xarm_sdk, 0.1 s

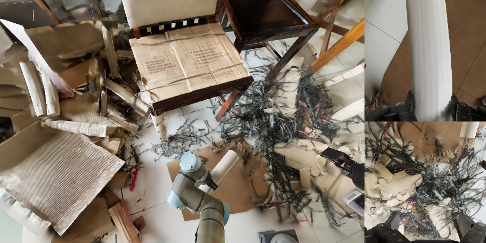R 371 -306 517, 31 -36 -88, 76 65 0, 88. L 340 27 143, -31 -39 -87, 69 53 -49, 52. Camera 395 207 980, 34 -9 -94, -12 -99 5
right.set_servo_cartesian([371.3, -306.0, 516.8, 179.8, 28.2, 130.4])
right.set_gripper_position(850)
left.set_servo_cartesian([340.4, 26.6, 143.1, -150.7, 5.9, 130.7])
left.set_gripper_position(504)

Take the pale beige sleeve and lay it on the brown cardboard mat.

right.set_servo_cartesian([371.2, -305.8, 516.7, 179.8, 28.1, 130.5])
left.set_servo_cartesian([311.7, 2.3, 131.8, -149.7, 5.7, 130.2])
left.set_gripper_position(496)
